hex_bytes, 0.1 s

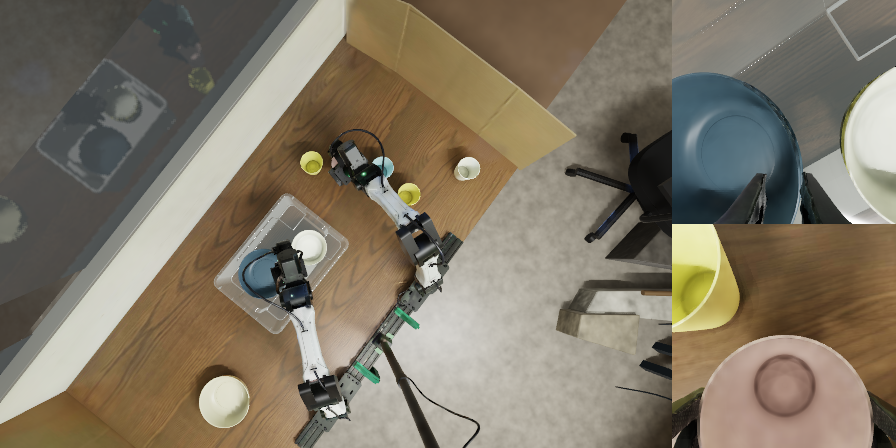R 20 1354 305, -33 88 34, 73 0 69, 77. L -171 1300 -30, -35 88 34, 91 23 33, 20. Camera 1443, 0 100 7, 100 0 0

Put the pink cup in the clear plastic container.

85D7F075580080080046E79277077C8237CD7B3C79
